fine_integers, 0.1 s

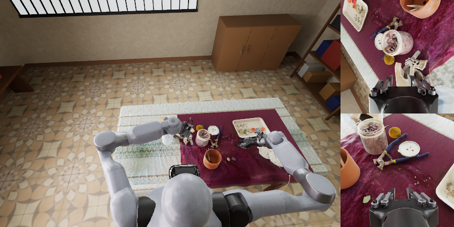R 462 -476 70, 39 43 -81, 73 -68 -1, 31. L 542 -110 180, 43 -38 -82, -56 60 -57, 39. Camera -116 49 1173, 63 -4 -77, -7 -100 -1
46221,-47585,6973,-25415,-10998,-8062,3099,54174,-11004,18008,-10408,25670,-7836,3941

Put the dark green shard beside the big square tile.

50190,-53037,6940,-26201,-10133,-7906,3078,54163,-10990,17986,-10414,25655,-7851,4044
